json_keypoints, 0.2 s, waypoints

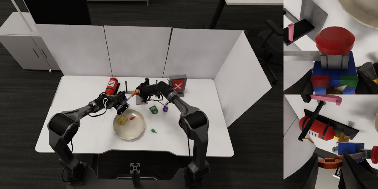R 432 5 183, 35 65 -68, -92 10 -38, 30. L 404 112 132, 58 -22 -78, -46 71 -54, 48. Camera -153 -35 1028, 55 2 -83, 5 -100 1
{"right": {"points": [390.2, -72.8, 264.6, 455.1, 2.3, 192.7, 409.4, 7.2, 173.7]}, "left": {"points": [334.3, 139.2, 225.9, 388.3, 136.5, 113.5, 419.3, 88.3, 150.1]}}

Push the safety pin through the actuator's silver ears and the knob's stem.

{"right": {"points": [380.4, -61.6, 253.5, 443.6, 13.7, 181.4, 403.8, 19.0, 165.1]}, "left": {"points": [333.7, 138.3, 226.5, 390.4, 132.9, 117.0, 416.7, 92.4, 147.6]}}
